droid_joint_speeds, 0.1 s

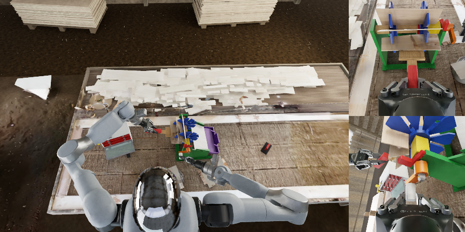R joints -59 9 -23 124 120 -4 -7, 362 -114 202, 53 74 -41, 4 -50 -86, 23. L joints -9 -48 50 -80 -31 33 65, 535 39 240, 0 -56 -83, -100 -1 1, 22. Camera -109 -34 1412, 54 -3 -84, -4 -100 2

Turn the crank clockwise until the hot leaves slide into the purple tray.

[0.01, -0.01, 0.01, -0.01, 0.01, -0.02, -0.01, 1.00, -0.13, 0.02, 0.26, 0.01, -0.18, -0.10, -0.13, 1.00]
